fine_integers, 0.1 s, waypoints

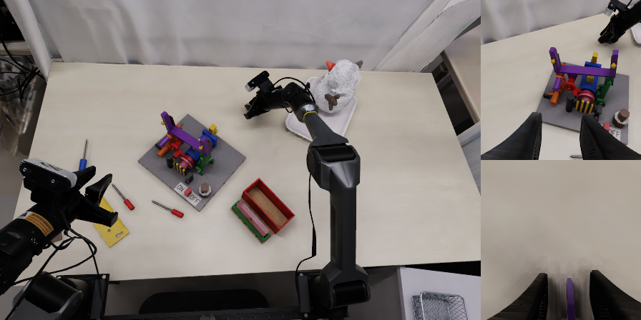R 586 -142 21, 42 41 -81, 70 -71 0, 31. L 204 206 306, 78 -33 -53, -41 -91 -3, 28. Camera -3 0 859, 41 -11 -91, -2 -99 11
58609,-14179,2120,-25751,-10580,-8378,3057,20368,20648,30592,25466,-5672,14176,2817

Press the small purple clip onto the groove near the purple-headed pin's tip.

58612,-14252,2132,-25757,-10556,-8356,0,20392,20650,30571,25554,-5658,14101,2835
